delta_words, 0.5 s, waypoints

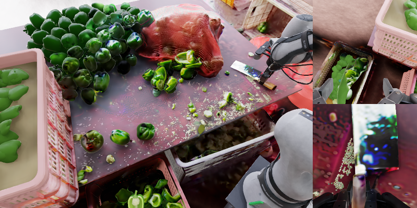R 548 766 679, -1 100 0, 71 1 71, 25. L -465 383 -176, -34 88 34, 73 2 68, 89. Camera 1138, 1 82 57, 100 -1 0

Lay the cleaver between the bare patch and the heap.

R up 89 near 13 ccw 1 close 25
